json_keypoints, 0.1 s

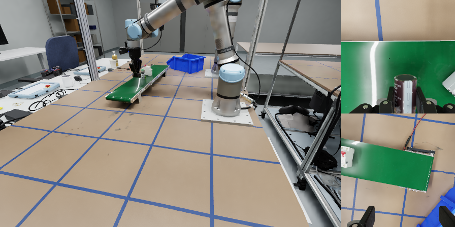R 495 -203 371, 10 -2 -100, 13 -99 3, 88. L 572 191 125, 0 0 -100, -7 -100 0, 31. Camera 128 1239 458, 17 -85 -49, -98 -20 0
{"right": {"points": [483.6, -201.1, 490.4, 487.9, -150.2, 369.2, 502.3, -256.7, 372.7]}, "left": {"points": [571.5, 190.7, 244.8, 570.3, 165.6, 124.7, 573.6, 216.1, 124.8]}}

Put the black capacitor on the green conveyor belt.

{"right": {"points": [483.6, -201.1, 490.4, 487.9, -150.2, 369.3, 502.4, -256.7, 372.8]}, "left": {"points": [571.9, 190.9, 227.1, 571.3, 181.1, 107.0, 572.6, 201.1, 107.1]}}
